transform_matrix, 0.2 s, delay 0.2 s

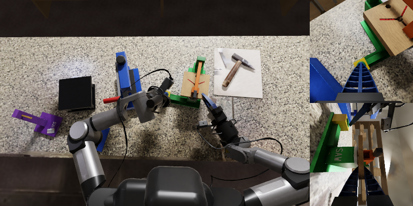R 473 -193 110, 85 52 1, -1 0 100, 14. L 494 -4 75, 47 -35 -81, -60 -80 0, 0. Camera 147 1 1083, 28 5 -96, 2 -100 -4
right matrix: -0.522 -0.010 0.853 0.473 0.853 -0.005 0.522 -0.193 -0.001 1.000 0.011 0.110; gripper: 0.014
left matrix: 0.651 -0.595 0.471 0.494 -0.485 -0.804 -0.346 -0.004 0.584 -0.003 -0.812 0.075; gripper: 0.000

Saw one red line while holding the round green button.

right matrix: -0.522 -0.002 0.853 0.465 0.853 -0.001 0.522 -0.194 0.000 1.000 0.002 0.108; gripper: 0.000
left matrix: 0.659 -0.595 0.460 0.491 -0.488 -0.803 -0.341 -0.003 0.573 0.000 -0.820 0.071
